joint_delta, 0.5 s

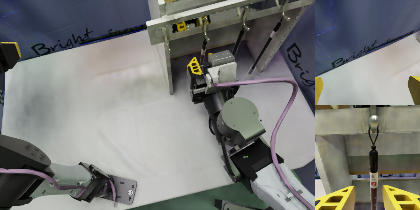R joints 41 69 35 33 15 0, 326 -2 266, 90 44 -2, 44 -90 0, 30. L joints 63 91 93 -60 49 49, 277 498 292, 83 -4 -56, -3 -100 3, 94. Camera 55 -4 713, 31 17 -94, 22 -97 -10

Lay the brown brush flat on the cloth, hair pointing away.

R489537524519498500499
